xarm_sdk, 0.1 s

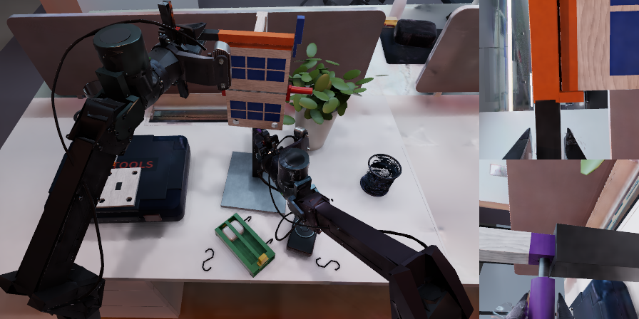R 524 -3 236, 90 42 -9, -1 -19 -98, 16. L 512 100 520, 90 -43 -1, -1 0 -100, 15. Camera 4 -4 815, 61 6 -79, 5 -100 -3
right.set_servo_cartesian([523.6, -2.7, 236.0, -95.5, -9.4, -63.8])
right.set_gripper_position(153)
left.set_servo_cartesian([511.9, 100.1, 519.8, -90.7, -0.2, -115.2])
left.set_gripper_position(144)

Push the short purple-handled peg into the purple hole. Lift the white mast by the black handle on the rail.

right.set_servo_cartesian([529.3, -3.5, 235.3, -95.9, -9.6, -63.6])
right.set_gripper_position(0)
left.set_servo_cartesian([511.9, 100.2, 519.7, -90.7, -0.2, -115.2])
left.set_gripper_position(0)
